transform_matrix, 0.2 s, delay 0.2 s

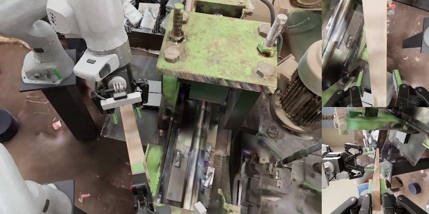R 326 -317 383, -2 94 -34, 6 -34 -94, 13. L 305 -154 342, 6 -36 -93, -99 -13 -1, 56. Camera 347 -490 974, 7 48 -87, 99 -14 0
right matrix: 0.998 0.056 -0.017 0.326 0.035 -0.338 0.941 -0.317 0.046 -0.940 -0.339 0.383; gripper: 0.013
left matrix: 0.120 -0.991 0.061 0.305 -0.922 -0.134 -0.363 -0.154 0.368 -0.012 -0.930 0.342; gripper: 0.056

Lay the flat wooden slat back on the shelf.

right gripper: 0.000
left matrix: 0.096 -0.993 0.063 0.309 -0.922 -0.113 -0.370 -0.160 0.375 -0.023 -0.927 0.331; gripper: 0.057
